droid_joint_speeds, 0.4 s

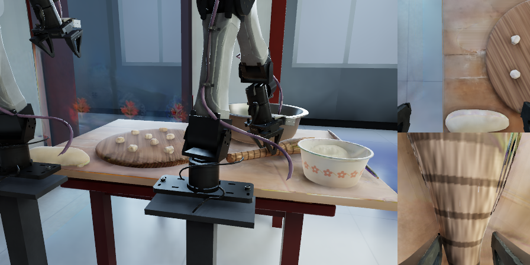R joints -18 102 56 -34 12 34, 301 -363 35, 9 -25 -96, -80 -60 8, 40. L joints 13 75 91 -78 6 12, 280 277 309, 46 0 -89, 0 -100 0, 90. Camera -507 -332 294, 94 21 -26, 22 -98 0

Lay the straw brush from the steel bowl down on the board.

[0.00, -0.01, 0.00, 0.00, 0.00, 0.00, 0.28, 0.00, 0.00, 0.00, 0.00, 0.00, 0.00, 0.00]
